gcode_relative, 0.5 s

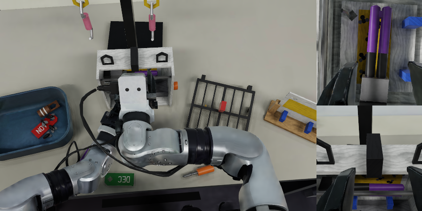R 368 29 197, 98 -2 -22, -2 -100 2, 43. L 369 51 97, 90 -44 -1, -2 -2 -100, 41. Camera 64 3 709, 41 -2 -91, -6 -100 0

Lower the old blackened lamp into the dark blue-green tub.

T1 G91 G1 X0.4 Y-0.6 Z0.3 A0.0 B0.0 C0.0 S43.5
T2 G91 G1 X8.3 Y-3.1 Z1.1 A0.7 B-0.1 C-0.3 S42.2
